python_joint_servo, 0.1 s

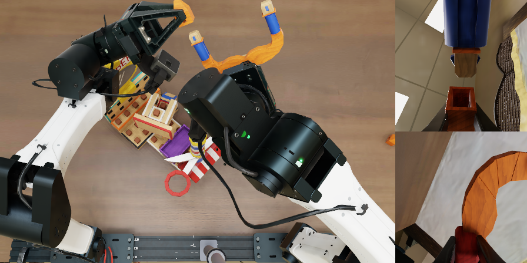R joints 51 83 109 -76 47 -79, 285 -87 406, 84 -13 -52, 52 45 73, 19. L joints -13 98 68 82 57 96, 357 22 457, 13 -89 43, 84 -13 -53, 19. Camera 32 -2 896, 29 -1 -96, 0 -100 1
right.servo_j([0.895, 1.451, 1.900, -1.335, 0.828, -1.381])
right.gripper.move(0.019)
left.servo_j([-0.219, 1.703, 1.195, 1.438, 1.000, 1.676])
left.gripper.move(0.019)

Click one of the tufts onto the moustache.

right.gripper.move(0.000)
left.servo_j([-0.233, 1.706, 1.167, 1.462, 0.991, 1.690])
left.gripper.move(0.003)
